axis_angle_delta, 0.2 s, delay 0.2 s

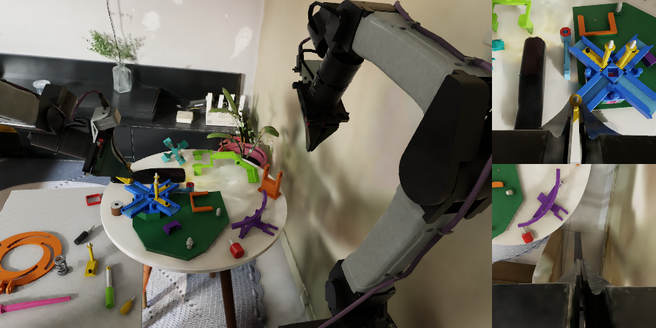R 270 -302 238, 42 0 -91, 1 -100 0, 1. L 414 58 86, -2 -93 -37, -100 3 -4, 6. Camera -269 -20 560, 80 -24 -55, -21 -97 11

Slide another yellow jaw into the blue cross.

right position: 0.0 0.0 0.0; rotation: -0.79 0.28 0.55 0.1; gripper: 0.2
left position: -0.1 0.0 -0.8; rotation: -0.05 0.98 -0.19 0.1; gripper: 0.0
